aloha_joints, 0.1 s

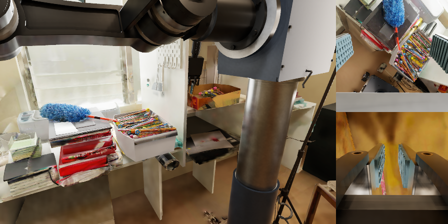R joints 3 83 -56 83 86 67, 525 -122 259, 19 -2 -98, -30 -95 -4, 17. L joints -72 0 -106 76 -127 121, 297 493 616, 55 -2 -84, 50 -79 34, 84. Camera -302 599 517, 78 -54 -33, -57 -82 0
[-1.263, 0.006, -1.854, 1.321, -2.213, 2.109, 1.00, 0.051, 1.451, -0.976, 1.457, 1.497, 1.167, 0.20]

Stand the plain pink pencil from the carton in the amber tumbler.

[-1.263, 0.006, -1.854, 1.321, -2.213, 2.109, 1.00, 0.054, 1.455, -0.972, 1.474, 1.508, 1.166, 0.19]
